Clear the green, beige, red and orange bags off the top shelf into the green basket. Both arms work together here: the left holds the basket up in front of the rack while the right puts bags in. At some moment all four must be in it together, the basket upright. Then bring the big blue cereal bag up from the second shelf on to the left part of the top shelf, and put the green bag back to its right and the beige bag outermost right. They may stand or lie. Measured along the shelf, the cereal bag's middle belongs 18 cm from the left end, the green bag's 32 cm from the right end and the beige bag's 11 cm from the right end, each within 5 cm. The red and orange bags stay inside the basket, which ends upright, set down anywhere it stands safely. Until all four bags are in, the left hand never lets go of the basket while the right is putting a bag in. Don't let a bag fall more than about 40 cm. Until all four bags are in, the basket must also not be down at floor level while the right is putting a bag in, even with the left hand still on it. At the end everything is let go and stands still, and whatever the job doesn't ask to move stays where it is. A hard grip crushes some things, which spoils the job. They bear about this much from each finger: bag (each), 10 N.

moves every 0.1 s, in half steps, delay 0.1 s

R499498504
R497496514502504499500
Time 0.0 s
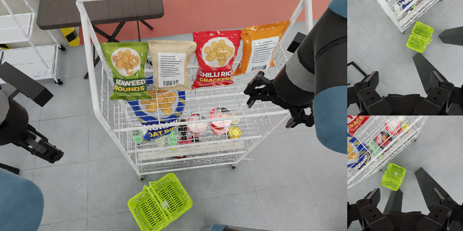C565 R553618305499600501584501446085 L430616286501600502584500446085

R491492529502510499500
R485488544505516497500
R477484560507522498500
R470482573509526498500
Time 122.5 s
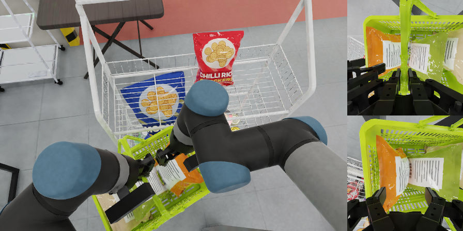C565 R500660292480597487417476449066 L479649276524596514420528447011

R517436496
R509470498
R504494501
hold
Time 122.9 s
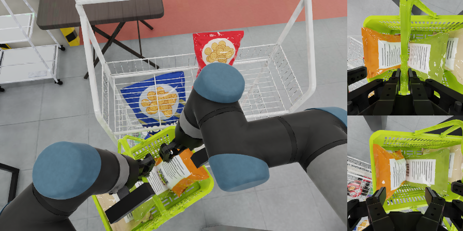C565 R502650291480597487417476449066 L479649276524596514420528447011

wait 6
R501500504
R502496519504494499500
R504494542508488500500
R507490565514480501500
R511488587516474502500
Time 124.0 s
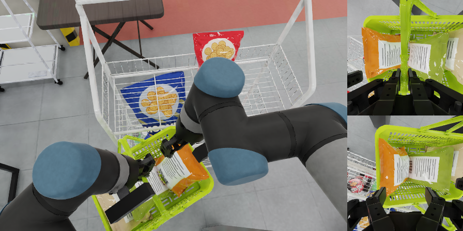C565 R503649296481598490420479445066 L479649276524596514420528447011

R515486605520468501500
R520484620523464499500
R525486632525460498500
R533486642526458496500
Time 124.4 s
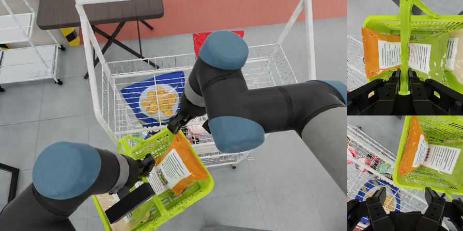C565 R506647315481598499433487427066 L479649276524596514420528447011

R539490650527456492500
R545490653527454490500
R548496654528452488500
R555498652526454488500
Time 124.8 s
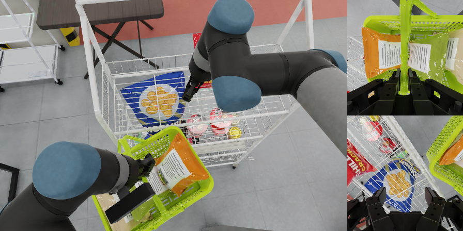C565 R513645342485598511456503410066 L479649276524596514420528447011

R561502647526456486500
R563502639525458483500
R562506631523460483500
R561508618519462482500
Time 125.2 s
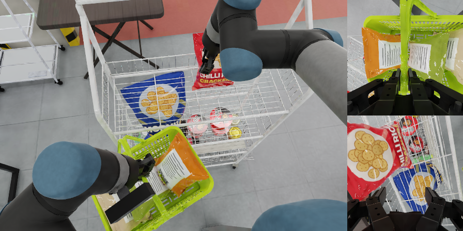C565 R524645368489597523484521404066 L479649276524596514420528447011

R559510605516468483500
R552508589514472485500
R542508572512478486500
R533506551507482489500
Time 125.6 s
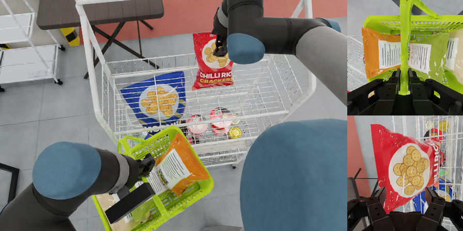C565 R534647387493595531506532405066 L479649276524596514420528447011

R521504532504490493500
R511502515
R502502507
R499500504
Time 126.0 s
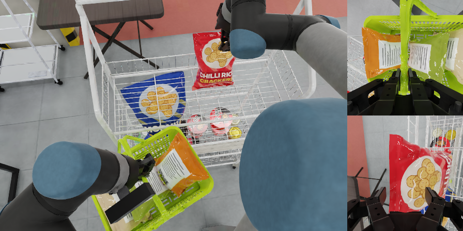C565 R538647392495594533514534407066 L479649276524596514420528447011

hold
hold
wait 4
R500500500500500500519
R500502500500500500519
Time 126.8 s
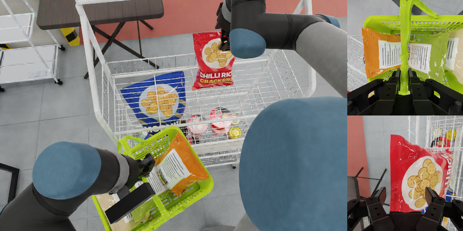C565 R538647392495594534514534407067 L479649276524596514420528447011

R500502500500500500517
R500504500500500500506
R499514504
R499526506496500501500
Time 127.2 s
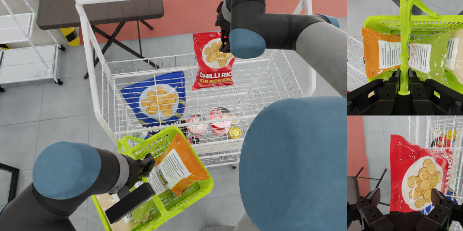C565 R538648392495594534514534407085 L479649276524596514420528447011

R499524504
R499524496494500501500
R501524488494500499500
R501526486494500499500
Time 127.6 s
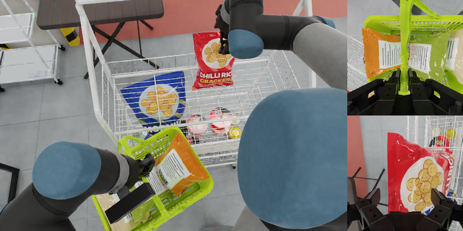C565 R538652393495595531514531406085 L479649276524596514420528447011

R501512478492500498500
R501500471488500499500
R503492464486500499500
R502492474490498500500
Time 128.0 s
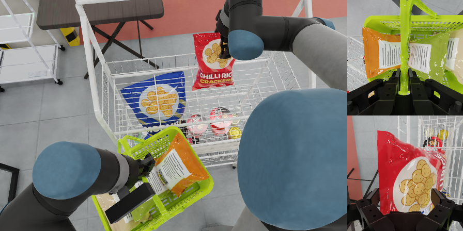C565 R539654389496597525513525404085 L479649276524596514420528447011

R502488476490498498500
R504490476490500498500
R504486474488500497500
R503486478490500500500
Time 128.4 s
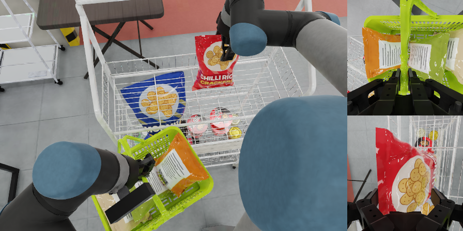C565 R539652384497598518514518403085 L479649276524596514420528447011

R503486480492500500500
R501490488
R503490488496500499500
R503492486494500499500
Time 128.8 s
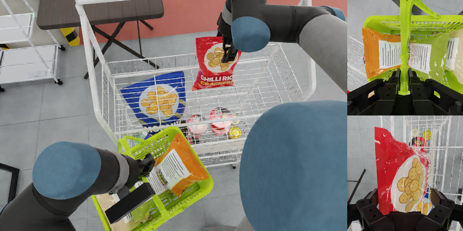C565 R539651381498599513514513402085 L479649276524596514420528447011

R504490484492500498500
R503490486494500499500
R501488488494500499500
R500490490
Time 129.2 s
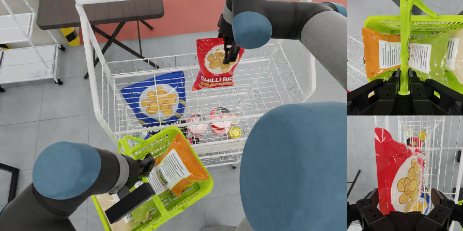C565 R540650379499600508514509401085 L479649276524596514420528447011

R500490492496500499500
R500490492
R502492492496500499500
R500492492
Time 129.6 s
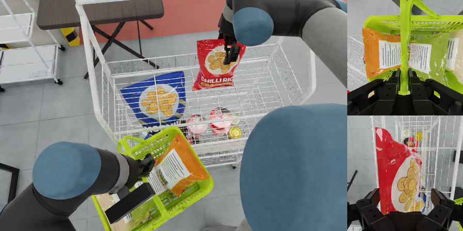C565 R540649377499600506514506401085 L479649276524596514420528447011

R500494492496500499500
R499496494
R499496494
R499496494498498500500
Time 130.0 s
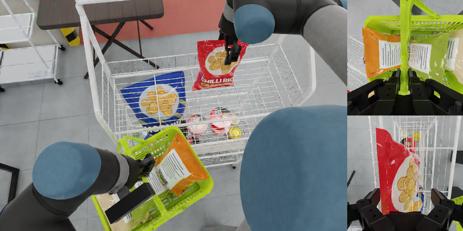C565 R540649376499600504514504401085 L479649276524596514420528447011

R500496492
R499496494496500499500
R499496494
R499496494496500499500
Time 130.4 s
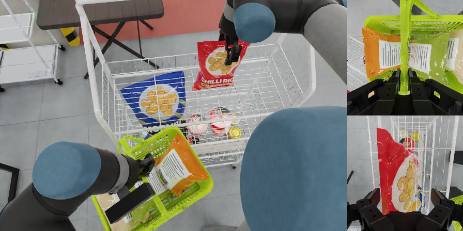C565 R541648375500600502514502401085 L479649276524596514420528447011

R500498492
R500496492
R499496494498500500500
R499496496
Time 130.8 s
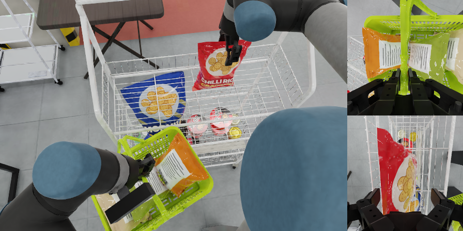C565 R541648374500600501514501401085 L479649276524596514420528447011

hold
hold
hold
R499508498500500500481
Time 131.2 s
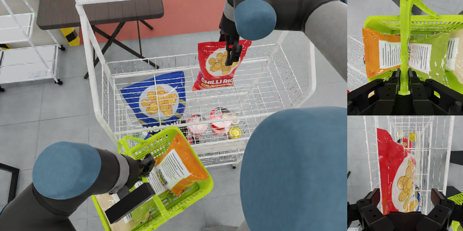C565 R541648374500600500514500401085 L479649276524596514420528447011

R499516498500500500481
R500520498500500500483
R500520500
R500520500
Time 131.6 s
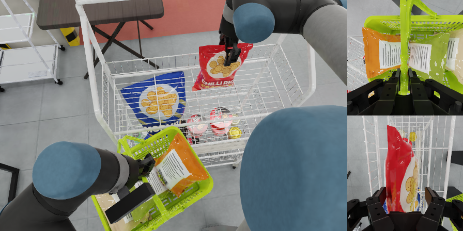C565 R541650374500600500514500401066 L479649276524596514420528447011

R500520498
R500518498
R500516498
R500516498
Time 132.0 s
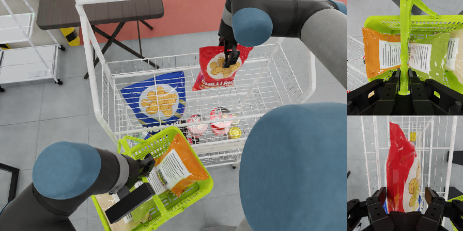C565 R541652374500600501514501401066 L479649276524596514420528447011

R500516498
R500516498
R500514498
R500514498
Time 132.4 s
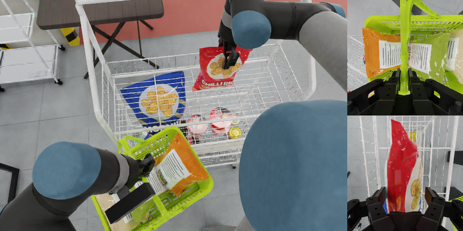C565 R541654374500600501514501401066 L479649276524596514420528447011

R500512498
R500512498
R500512498
R500512498
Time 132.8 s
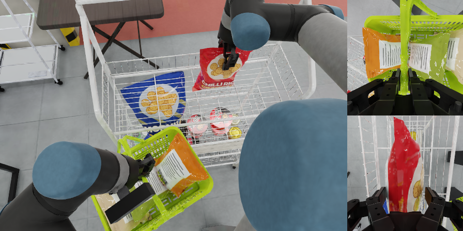C565 R541655374500600501514501401066 L479649276524596514420528447011

R500512498
R500512498
R500512498
R500512498
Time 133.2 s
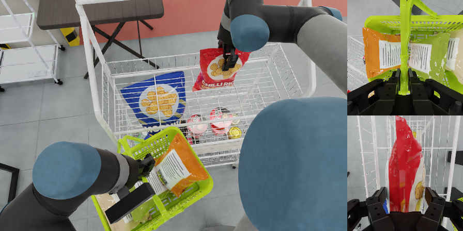C565 R541656374500600501514501401066 L479649276524596514420528447011

R500512498
R500512498
R500512498
R500510498
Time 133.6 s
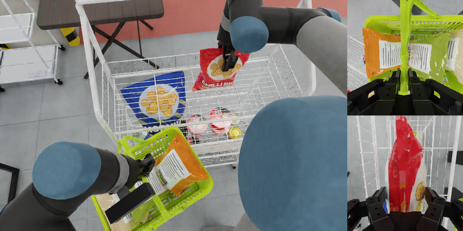C565 R541657374500600501514501401066 L479649276524596514420528447011

R500510498
R499508498
R499508498
R501508496
R501508496
R500506498
R500504498
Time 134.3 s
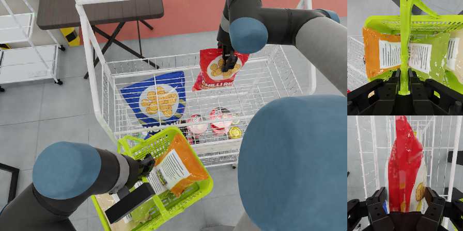C565 R541658374500600501514501401066 L479649276524596514420528447011

R500504498
R500504498
R500504498
R500504498
R500504498
R500504498
R500504498
R500504498
R500504498498500501492
R500502498498500501492
R500504498498500500493
R501504496
R501506496
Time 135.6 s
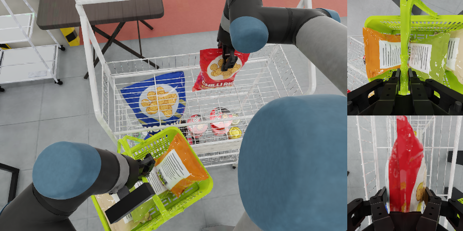C565 R540657374500600501514501401058 L479649276524596514420528447011

R501506496
R501506496
R501506496
R501506496
R501506496
R501506496
R501506496
R501506496
R501506496
R501506496
R504458483
R511372447
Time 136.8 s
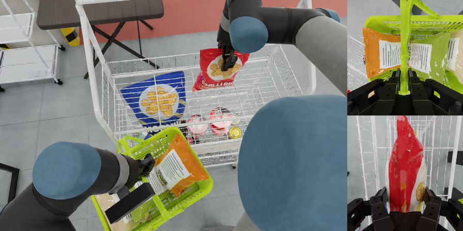C565 R541657374500600500514500401058 L479649276524596514420528447011

R513336431
R510388453
R503462486
R503496503
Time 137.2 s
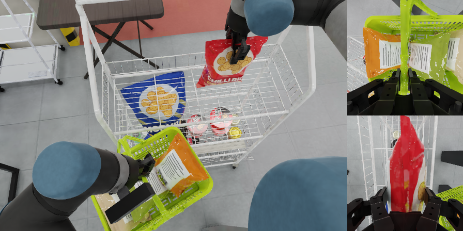C565 R542636365500600499514499401058 L479649276524596514420528447011

R503496503
R503496503
R501496502
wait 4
R499500496
R489498485499506504500
R477494470499514506500
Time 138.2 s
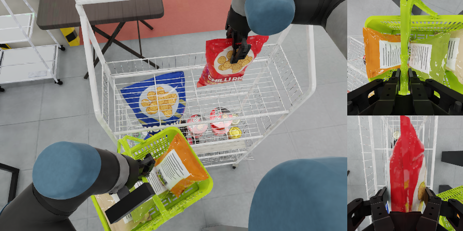C565 R542635365500600500514500401058 L479649276524596514420528447011

R463492452496522507500
R454490437494528509500
R443490422493534511500
R436490410491540512500
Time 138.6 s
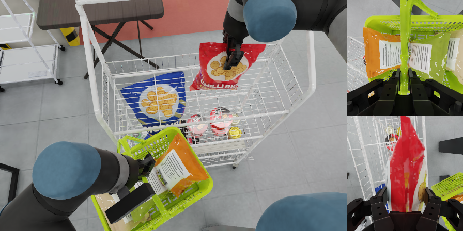C565 R536633356495600498499498400058 L479649276524596514420528447011

R430492398489544512500
R430492392486546513500
R430494384485548511500
R431494380483550510500
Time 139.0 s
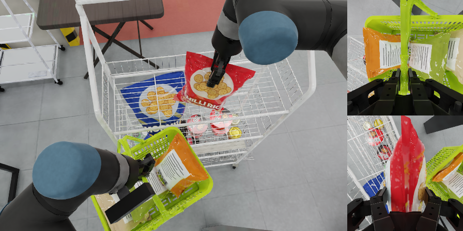C565 R524631339487599494472490405058 L479649276524596514420528447011

R433498378481550510500
R437500379481550512500
R440502382479548509500
R447504388478544507500
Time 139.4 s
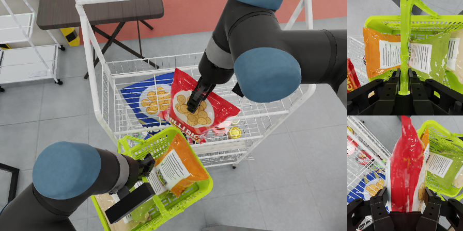C565 R513630317477597488444477420058 L479649276524596514420528447011

R454506396478540505500
R460508404480536505500
R465508415483532504500
R472508431485526502500
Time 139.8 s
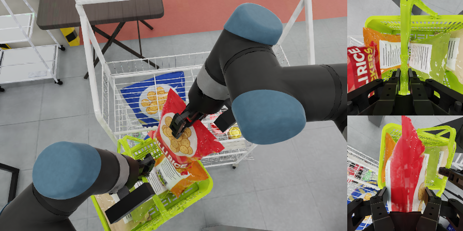C565 R505631299470594483427466441058 L479649276524596514420528447011

R480506448487520501500
R486506466491512502500
R492504482496504501500
R496504493
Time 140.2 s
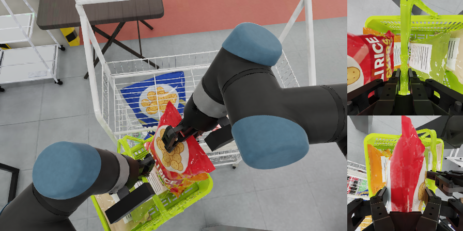C565 R502631291467592481421462452058 L479649276524596514420528447011

R497504495
R497504495
R497504495
R499504496
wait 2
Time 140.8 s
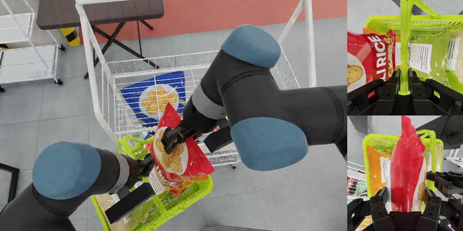C565 R501632291467592480421462452058 L479649276524596514420528447011

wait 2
R497518503
R495562511
R492618515
R490656506498500501500
R490664491
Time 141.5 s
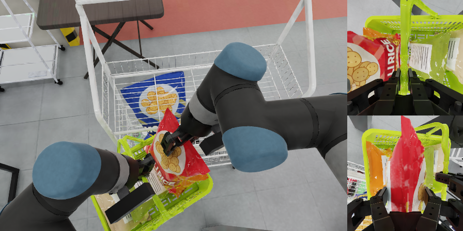C565 R500645292467592480421461452058 L479649276524596514420528447011

R493642480
R497596479
R501544488
R501512496
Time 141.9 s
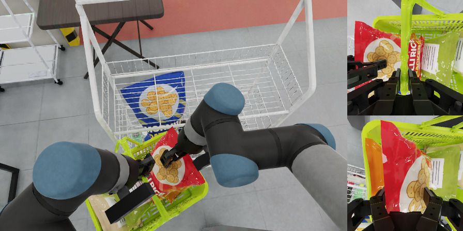C565 R499668290466592480422461452058 L479649276524596514420527447011

hold
hold
hold
R499502498500500502509
R495502497499500504509
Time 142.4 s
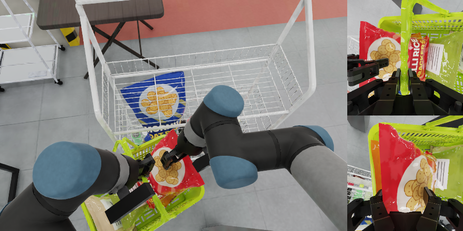C565 R499669289466592479422460452058 L479649276524596514420527447011

R489502493497500503508
R485502492497500503500
R484502490
R482502489499502506500
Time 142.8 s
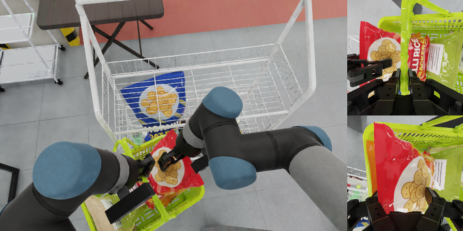C565 R497669288464591478422458453067 L479649276524596514420527447011

R482504489
R482506489497500505500
R484508490497500503500
R484508490497500505500
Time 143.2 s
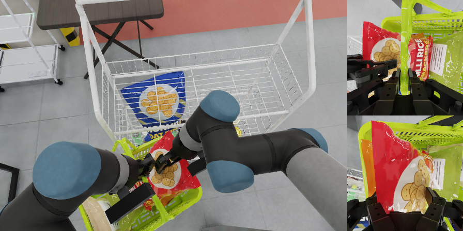C565 R494670286462590477423456454067 L479649276524596514420527447011

R487506493
R489506493497500503500
R490508491
R490508491497500503500
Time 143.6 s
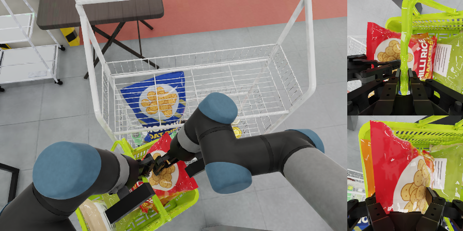C565 R492671285460588476424453455067 L479649276524596514420527447011

R492506492
R493504494
R493506494498500501500
R491506494
